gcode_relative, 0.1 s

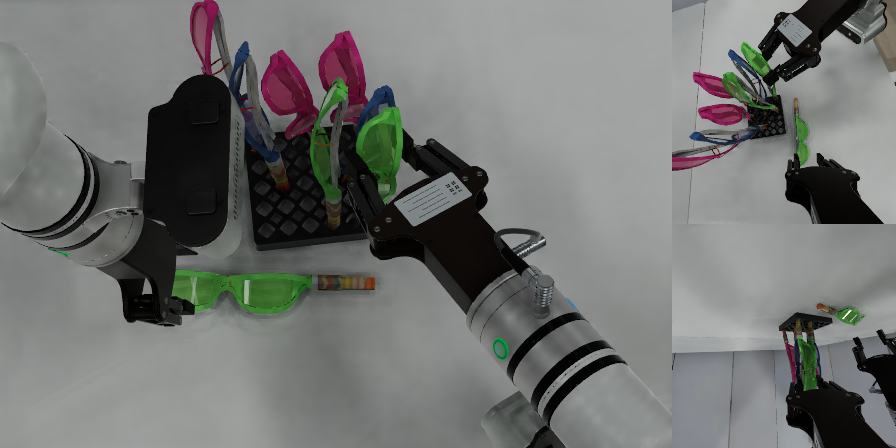R 451 -18 137, 89 40 -22, -40 91 4, 31. L 415 135 62, 12 -23 -97, -98 15 -16, 38. Camera 105 61 788, 42 -6 -91, -13 -99 0

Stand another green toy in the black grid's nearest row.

T1 G91 G1 X1.0 Y-0.6 Z1.5 A0.1 B-0.2 C-0.1 S20.0
T2 G91 G1 X0.0 Y0.0 Z0.0 A0.0 B0.0 C0.0 S39.4
